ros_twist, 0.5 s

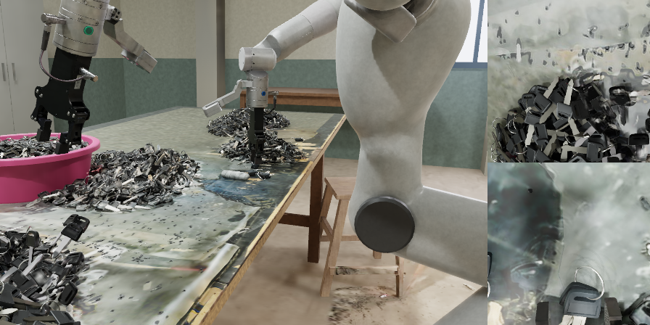R 347 -257 33, 1 1 -100, 57 -82 0, 36. L 461 354 178, 38 -1 -93, -91 19 -37, 36. Camera -18 879 294, 32 -92 -23, -94 -33 1

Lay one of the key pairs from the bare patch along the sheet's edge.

right_twist: {linear: {x: 0.002, y: -0.001, z: -0.022}, angular: {x: 0.00, y: 0.02, z: 0.02}}
right_gripper: {position: 0.036}
left_twist: {linear: {x: 0.000, y: 0.000, z: 0.000}, angular: {x: 0.00, y: 0.00, z: 0.00}}
left_gripper: {position: 0.036}
